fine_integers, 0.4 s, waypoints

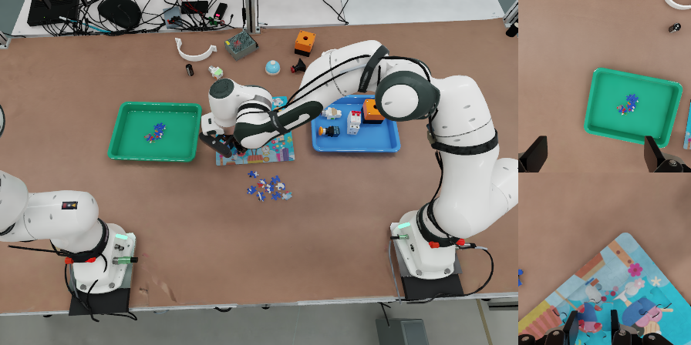R 333 86 46, 1 -2 -100, 62 78 -1, 33. L 530 491 506, 0 4 -100, 10 -99 -4, 90. Camera -233 9 1076, 41 0 -91, -4 -100 -1
33251,8636,4646,10271,29476,-207,3348,53010,49137,50579,-30984,-1592,-77,8960

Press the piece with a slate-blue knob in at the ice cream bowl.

36429,13096,3199,944,31419,-7,2321,53010,49138,50582,-30985,-1593,-79,8960
